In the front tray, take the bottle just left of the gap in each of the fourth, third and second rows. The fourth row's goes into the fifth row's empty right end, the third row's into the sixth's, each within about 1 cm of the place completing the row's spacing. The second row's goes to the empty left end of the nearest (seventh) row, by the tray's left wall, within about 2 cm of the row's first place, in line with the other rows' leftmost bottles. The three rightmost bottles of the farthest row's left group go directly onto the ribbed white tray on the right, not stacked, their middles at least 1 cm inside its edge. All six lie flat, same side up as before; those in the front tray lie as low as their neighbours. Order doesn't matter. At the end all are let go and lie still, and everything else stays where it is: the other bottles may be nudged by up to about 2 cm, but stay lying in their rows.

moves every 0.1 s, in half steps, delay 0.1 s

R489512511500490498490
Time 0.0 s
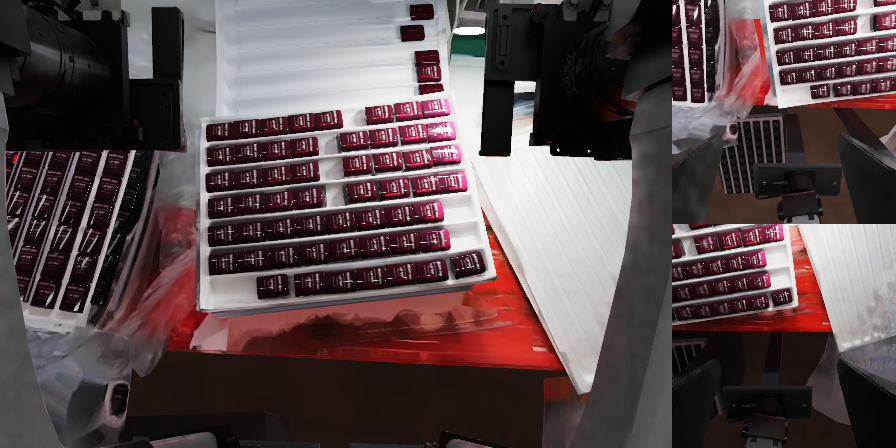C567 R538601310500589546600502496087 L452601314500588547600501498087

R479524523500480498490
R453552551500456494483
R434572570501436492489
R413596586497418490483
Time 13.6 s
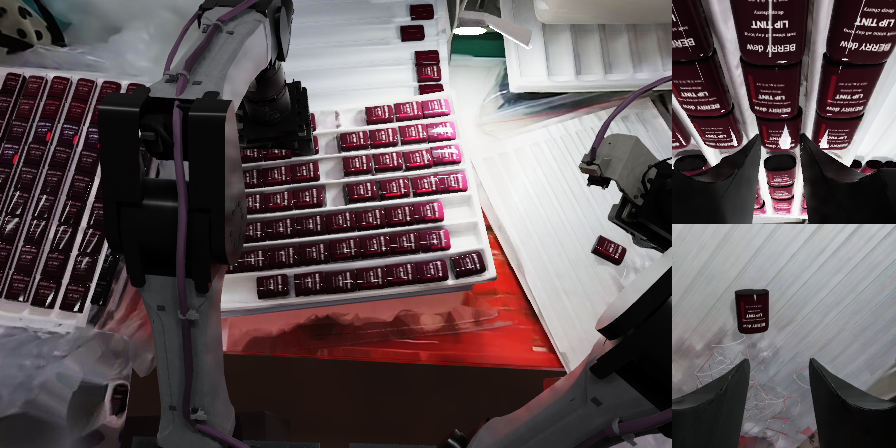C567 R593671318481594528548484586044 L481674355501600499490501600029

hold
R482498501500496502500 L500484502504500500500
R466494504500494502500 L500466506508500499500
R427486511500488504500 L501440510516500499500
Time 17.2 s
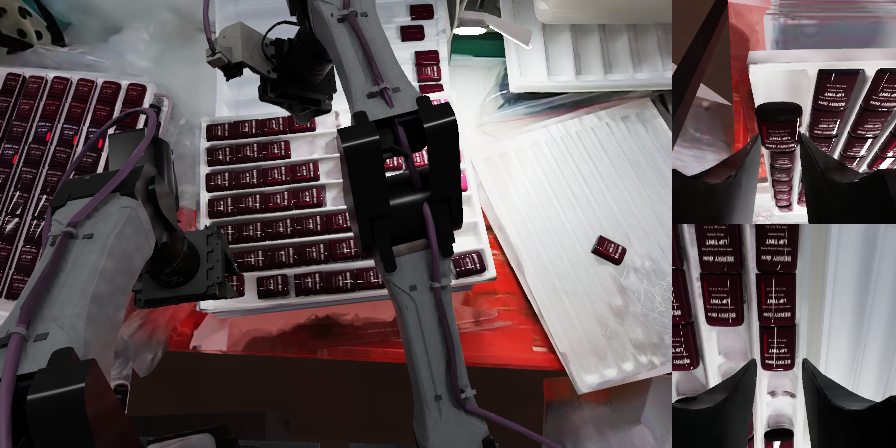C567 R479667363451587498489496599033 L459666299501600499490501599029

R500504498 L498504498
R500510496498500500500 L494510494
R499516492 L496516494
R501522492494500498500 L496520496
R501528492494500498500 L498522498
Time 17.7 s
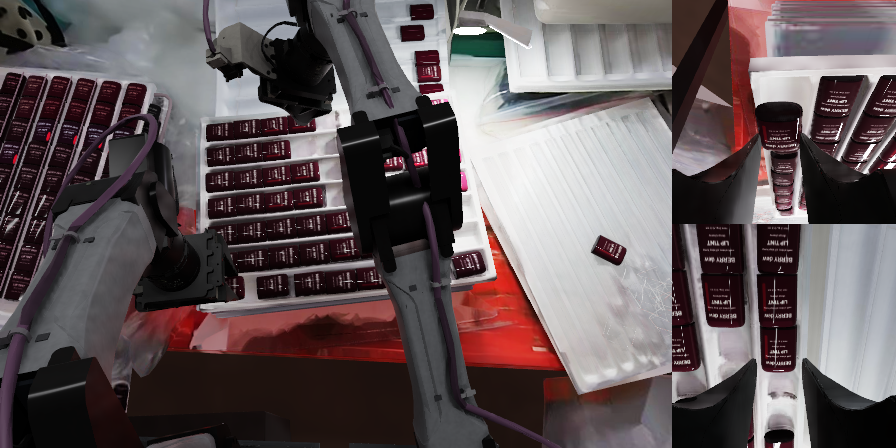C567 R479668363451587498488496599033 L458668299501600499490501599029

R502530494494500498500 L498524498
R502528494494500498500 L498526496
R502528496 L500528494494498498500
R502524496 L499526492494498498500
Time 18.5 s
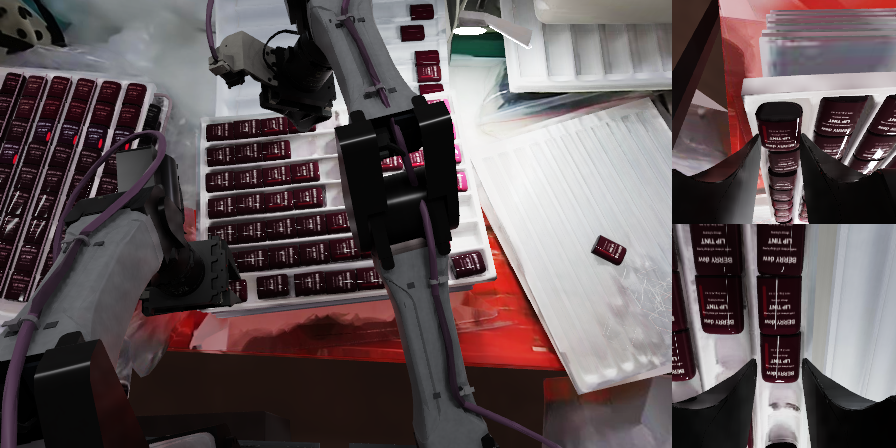C567 R478672363451587496488498599033 L458673299500600501490499600029

R504516494 L498510496494498498508
R504516494 L498510496494498498500
R502512494 L500508496494498498500
R502506498 L500506498
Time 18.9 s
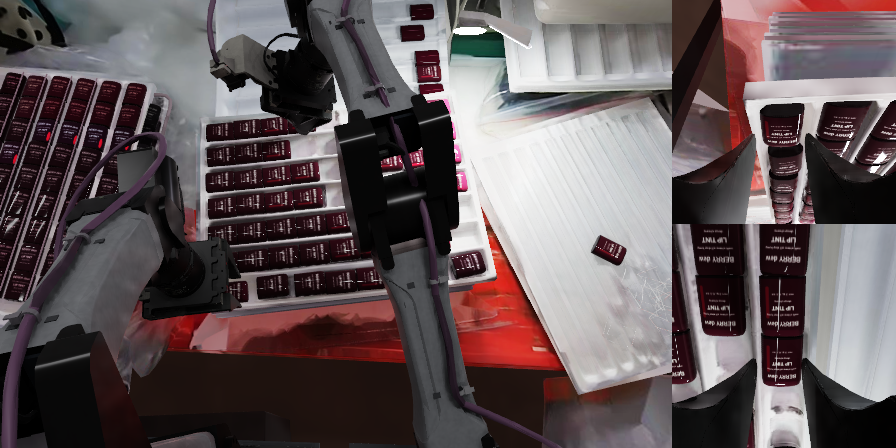C567 R479673363451587495488499599033 L458674299500600500490500599037

R502504498
R502504498
R502504498
R502506498
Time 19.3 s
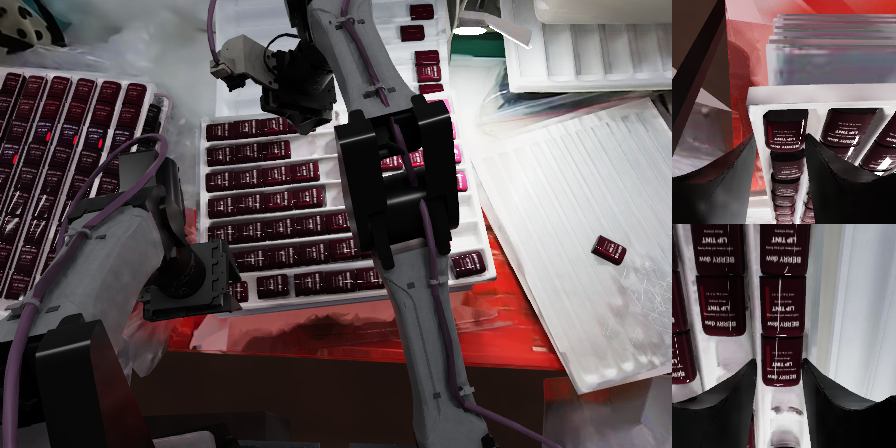C567 R479673362451587495488499599033 L458675298501600498490502599037

R502504498 L498498504
R502504498 L498498504
R502504498 L500498504
R502504498 L500496504
R502504498 L500496504
R502504498 L500496506
R502504498 L500498506
R502504498
R502504498
R502504498
R502504498
R502504498498500498488
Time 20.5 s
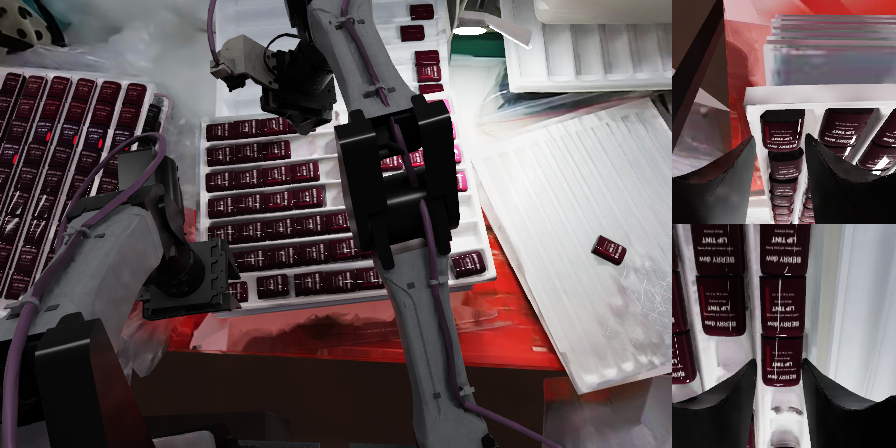C567 R479673362451587495488499599033 L458674299501600499489501599037

R500502500498500498488
R500502502498502498493
R500500504500502498494
R500500504500500498494
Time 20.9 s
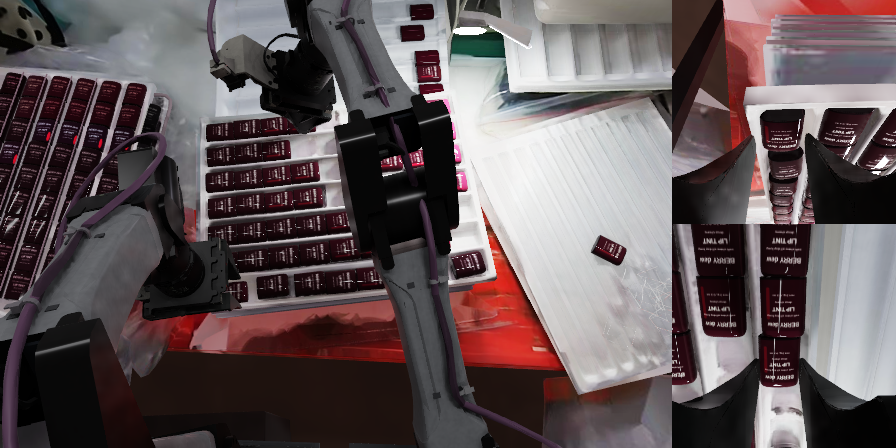C567 R478673362451587495488499599028 L458674299501600499489501599037

R502502502500500498504
R500500504
hold
R500484504504500500500 L498484504508500501500
R499466508508500501500 L499468508516500503500
R499440510512500501500 L497442514528502506508
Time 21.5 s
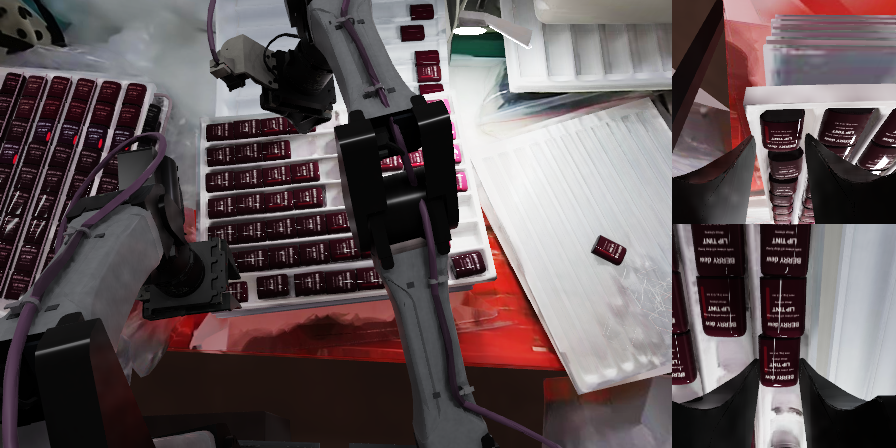C567 R478673362451587495488499599028 L458674299501600500489500599037

R499416514518500503500 L497426516537502508508
R503394514524502504500 L495422512537502508510
R509378509528502506500 L493424511537500508505
R535382484526510506500 L476416506522500505500
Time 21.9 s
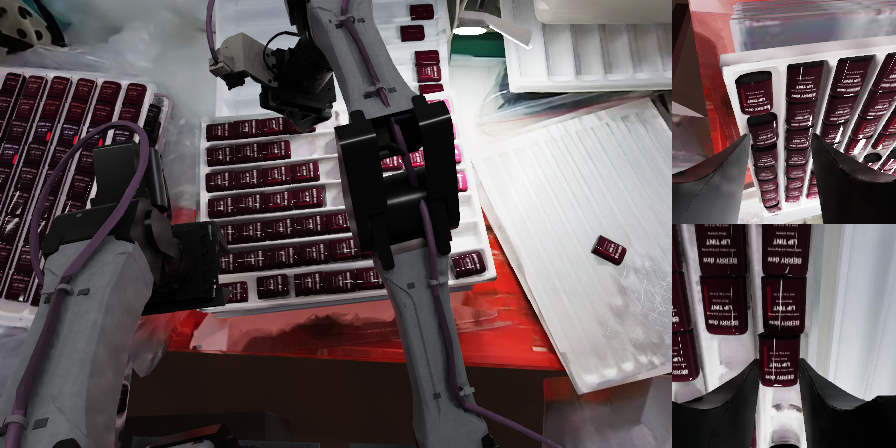C567 R478671362451587496488498599028 L457662303496598520490480597048

R560400462520518505500 L460406503512502501500
R595428426510526501500 L438388506506504502500
R622448410504536502500 L430372509508508501500
R636458403502540502500 L430378509506512502500
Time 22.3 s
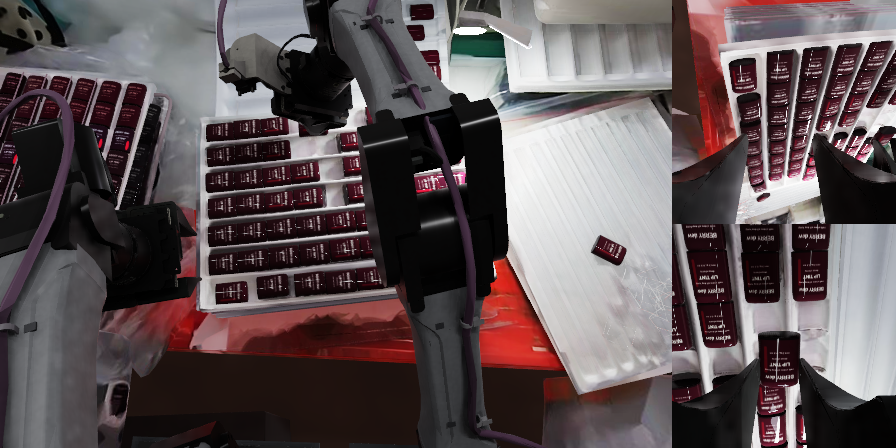C567 R486663353449586504494492600028 L449645302494597524485476596049

R636458403504540502500 L436390506506514502500
R636462409506538500500 L456420505504514500500
R637466413506536500500 L470442502504514500500
R641472421506536500500 L488472501502512500500
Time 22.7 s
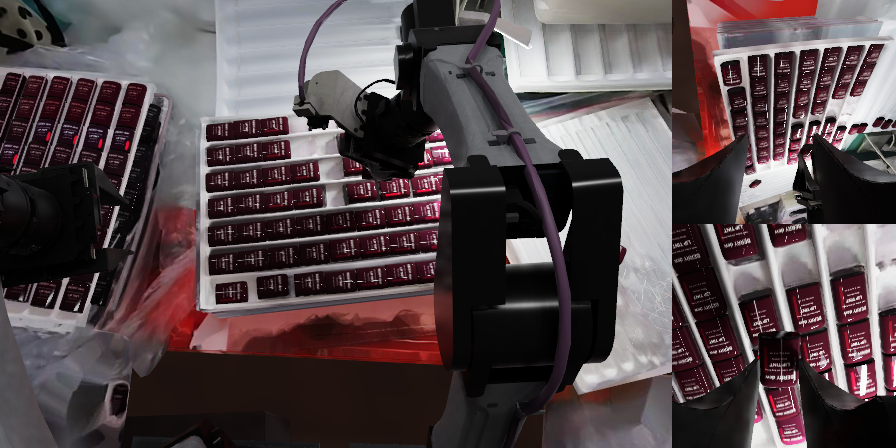C567 R509662336451587511515496599028 L437628304493596526486474595049

R644478426508534499500 L498488498502510500500
R644482430510530499500 L504496498500508498500
R642484431508528499500 L504498498500506498500
R638492431508526499500
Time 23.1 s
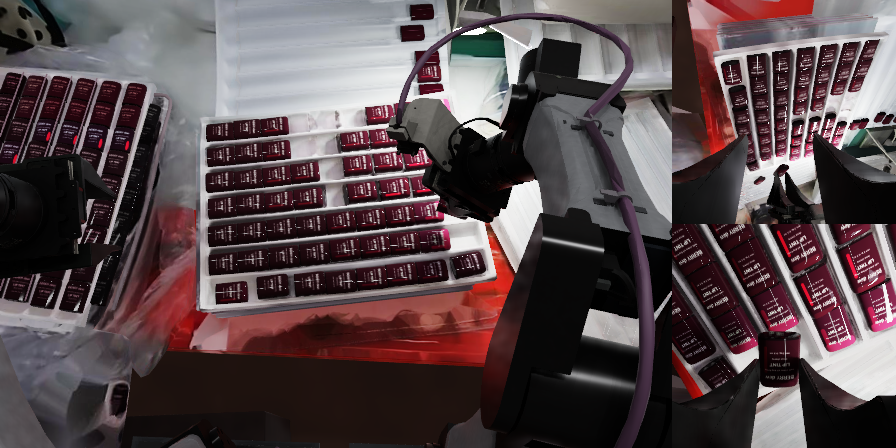C567 R534663323455587520537498593028 L436625304494596526489474596049

R636500433510526497500 L502498498
R634514433510524497500
R632524433508524497500
R622538434504522498500
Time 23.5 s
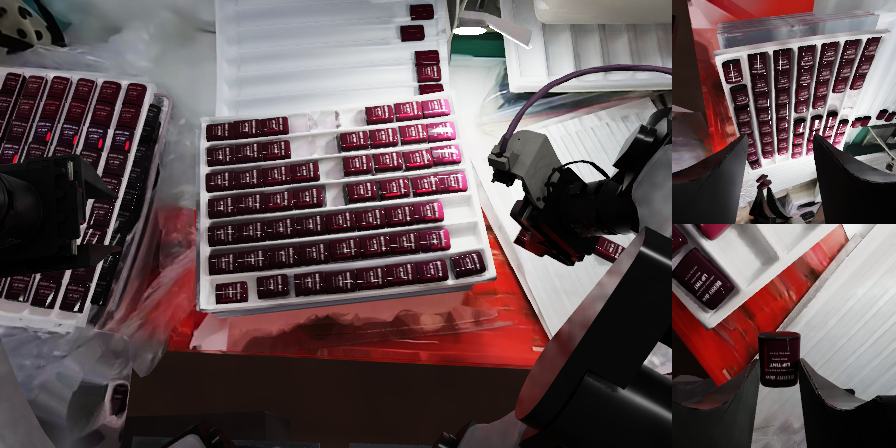C567 R558665312460587528554498584028 L437625304495596526490474596049

R614548436500522500500
R585552454502516498500
R566554474504510496500
R539544489506502494500
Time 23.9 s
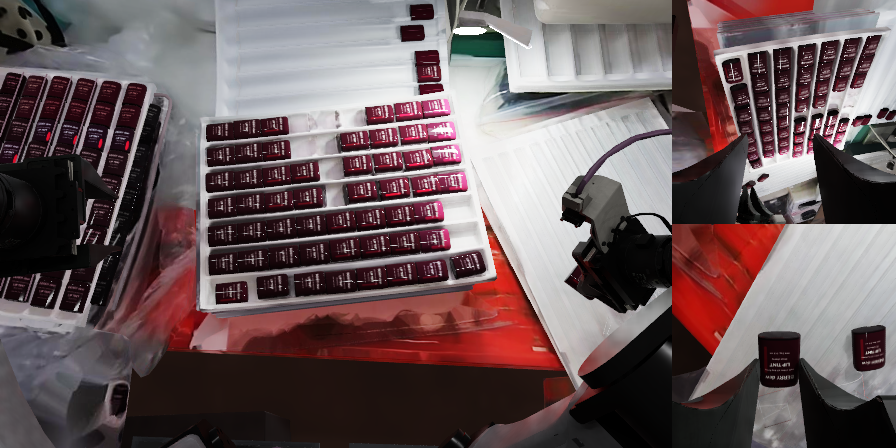C567 R575676302461587532565502576028 L437625304495596526490473596049

R517540491
R507528491
R503524490
R503512490
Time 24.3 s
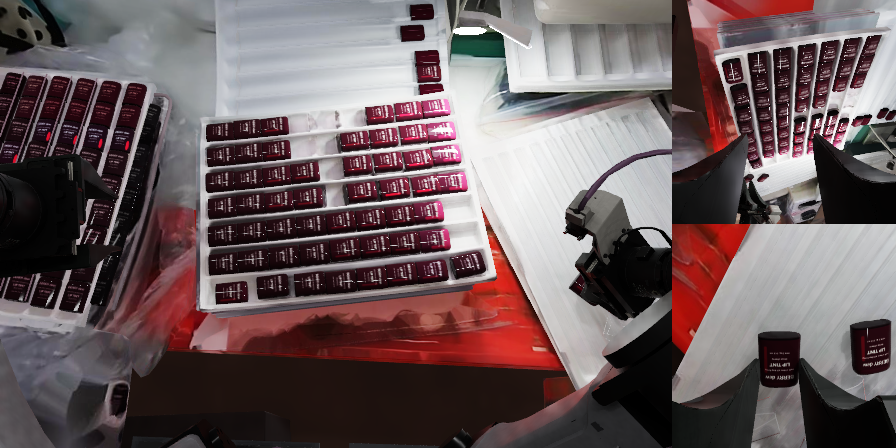C567 R578683302462587533565500576028 L437625304495596526490474596049

R503504490
R505496492
R505496492
R505496492
R505496492
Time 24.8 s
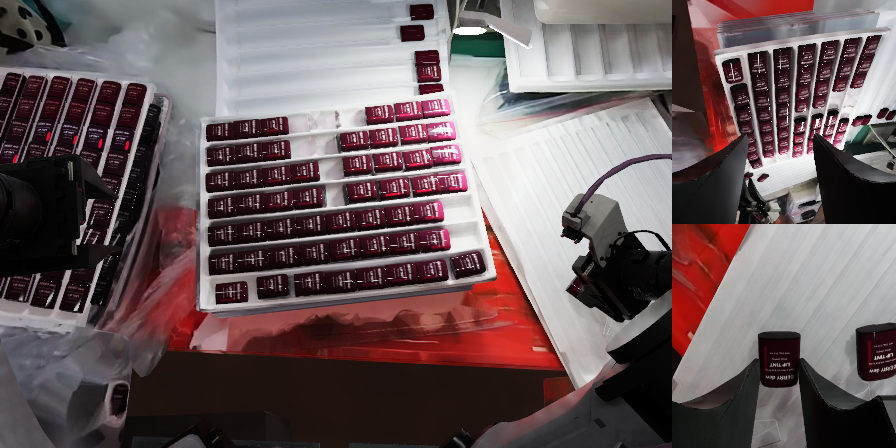C567 R577685302462587533565500576028 L437625304495596526490474596049

R506494494
R506492498
R506492500
R504492500
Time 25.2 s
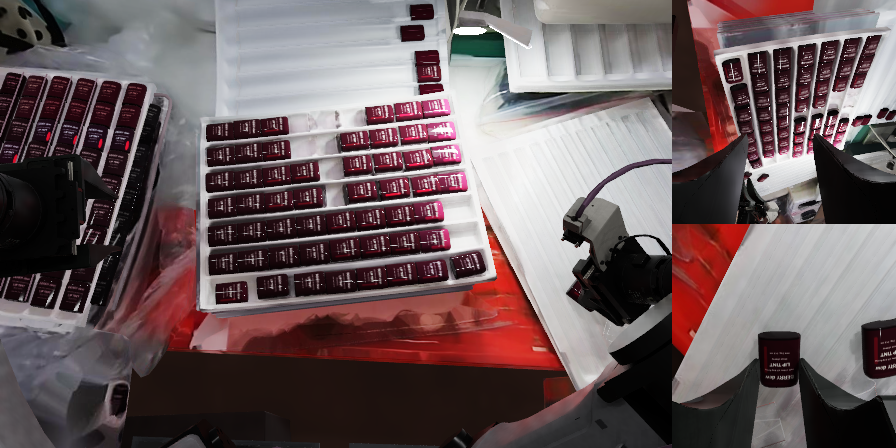C567 R577685301462586533565500576028 L437625304495596526490474596049

R504492502
R504492502
R504492502
R504494502
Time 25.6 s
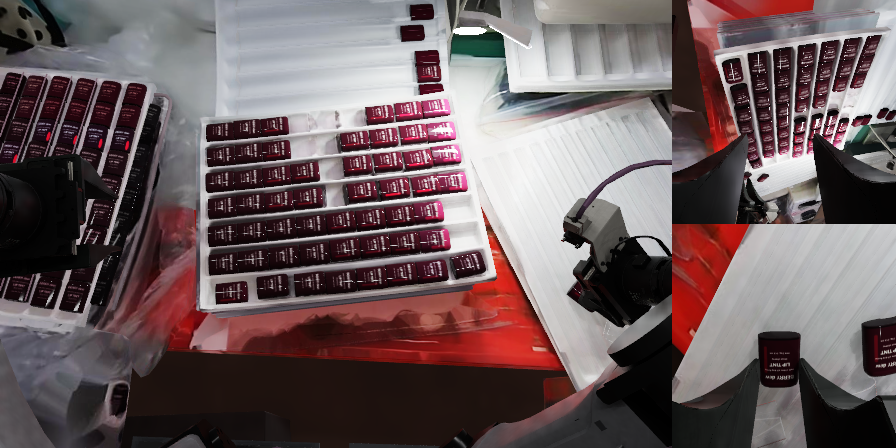C567 R578685300462587533566499575028 L437625304495596526490474596049

R502496502
hold
hold
R500498500500500500516
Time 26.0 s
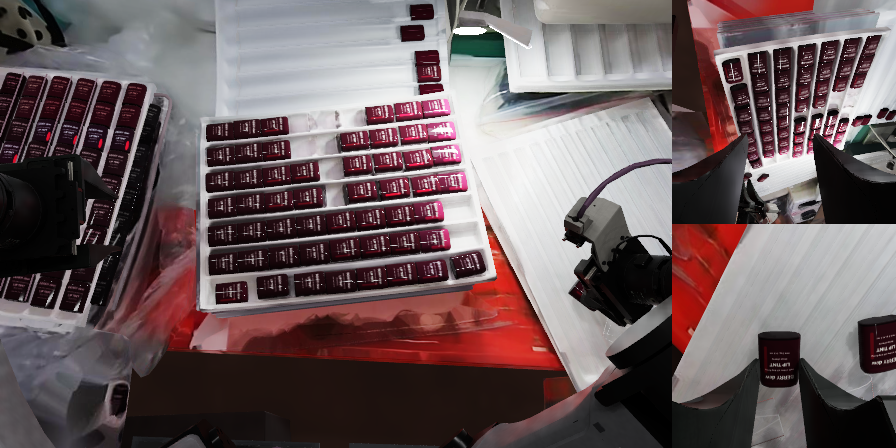C567 R578684301463587534566499575028 L437625304495596526490474596049

R500498502500500498516
R500498502500500498512
R500500500
hold
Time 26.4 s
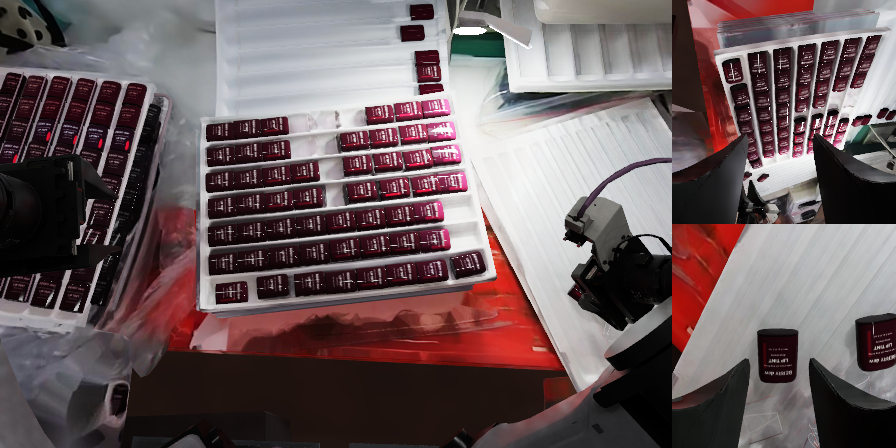C567 R578684301464587534566498575044 L437625304495596526490474596049

hold
R502484502502500496500
R504466506506500494500
R509440509511500487500
R509426513515500483500
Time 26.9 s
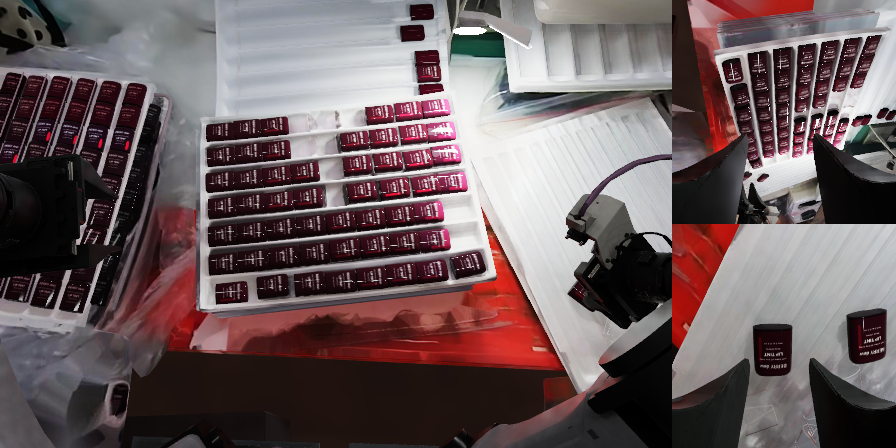C567 R580681301467587536565494575044 L437625304495596526490474596049

R479430519511494487500
R450440525506490494500
R398454539500480502500
R367462547496476506500
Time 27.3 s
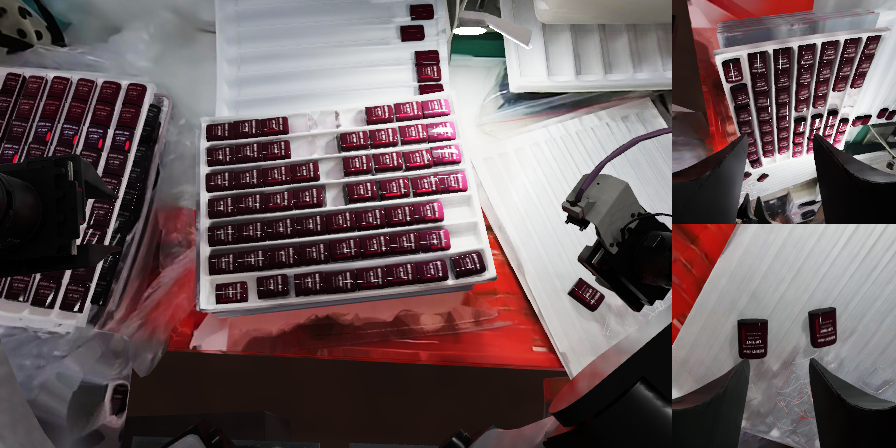C567 R577668306474587542560481578044 L437625304495596526490474596049

R347464552495474508500
R343464552493476509500
R343472554492478507500
R347478556490480507500
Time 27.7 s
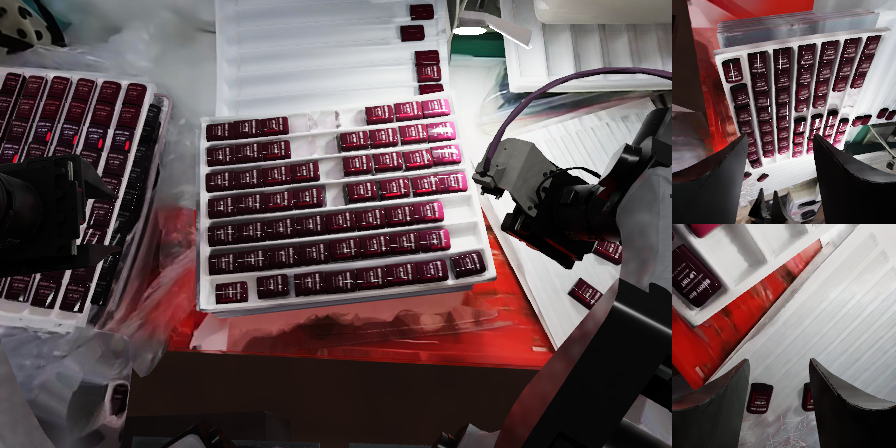C567 R552661316465587535543481588044 L437625304495596526490474596049

R350484562490480507500
R357480576494482504500
R357490584494482504500
R357500584490480505500
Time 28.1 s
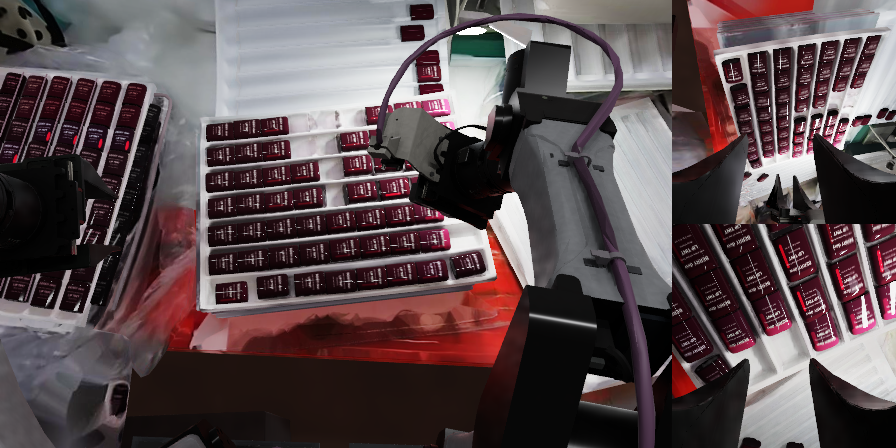C567 R525657326458587526526484595044 L437625304495596526490474596049

R357506587490480505500
R356508590492478503500
R357512587490478503500
R358514589490476503500
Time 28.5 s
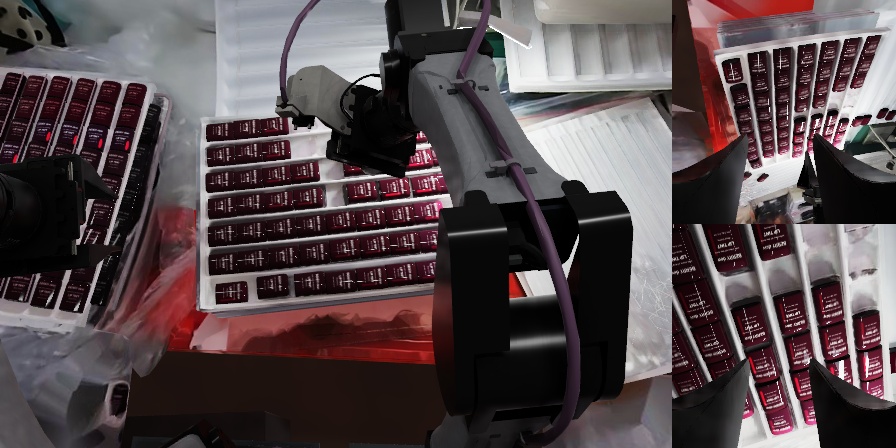C567 R500656341453586518510485598044 L437625304495596526490474596049

R362518591492476503489
R362520591494474502489
R386536572494478502493
R409552556494482502500
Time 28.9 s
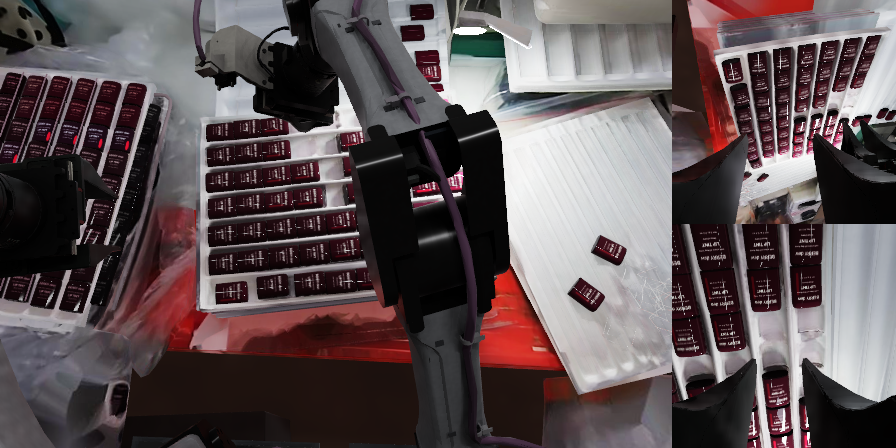C567 R478657356451587508494488599033 L437625304495596526490474596049

R446564530490490501500
R469570518488494501500
R482554505488496501500
R486536501492496503500
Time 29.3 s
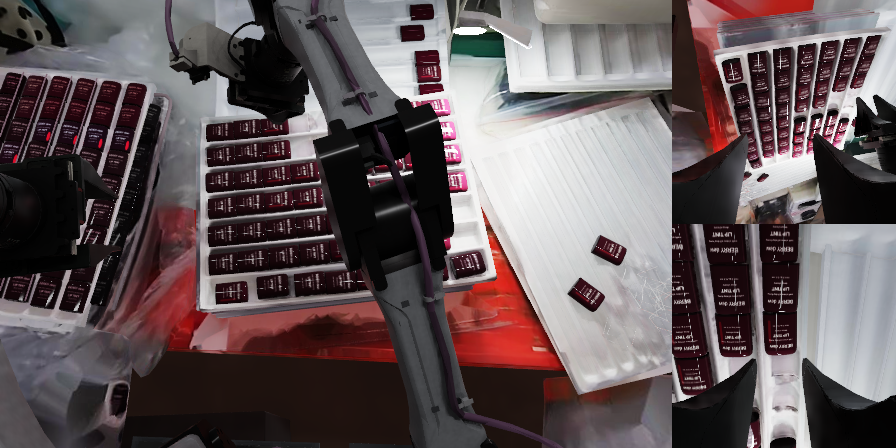C567 R470664361452588503490492599033 L437625304495596526490474596049

R486524499494496504500
R486520499496496504500
R486520499496498504500
R486520499496498504500
R488520499496498504500
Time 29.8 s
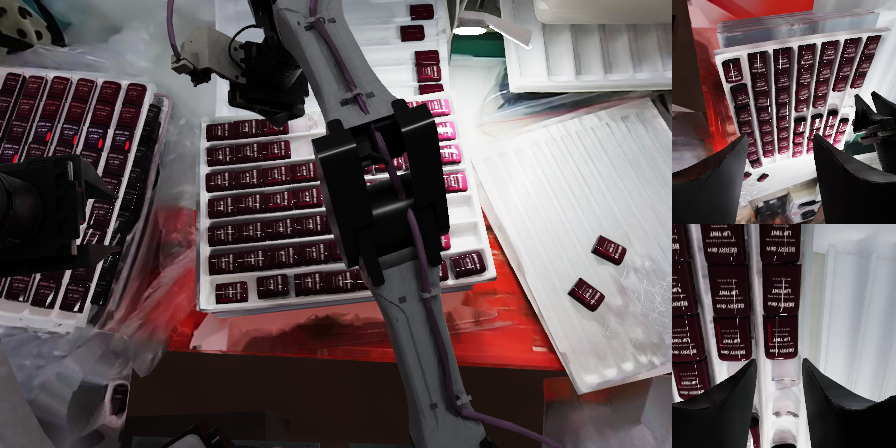C567 R470665361452588501490493599033 L437625304495596526490474596049

R490516499
R492508501
R494498502
R496496502
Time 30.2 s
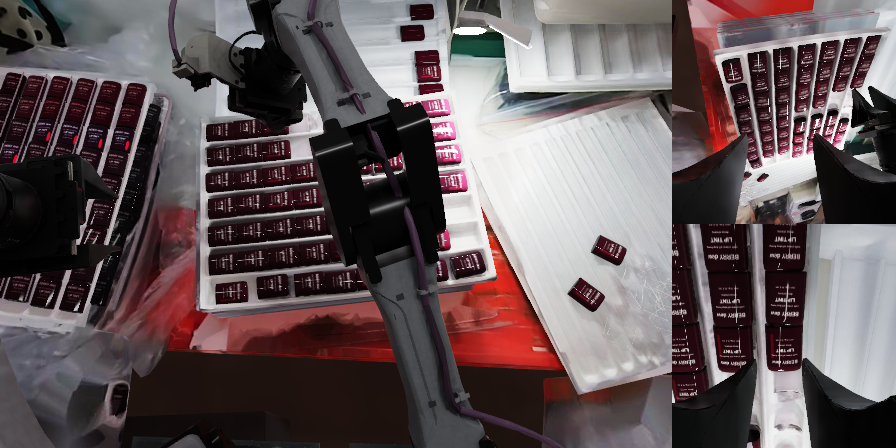C567 R469668361451587499489495599033 L437625304495596526490474596049

hold
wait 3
R502504500
R502510502
R502516502498500498500
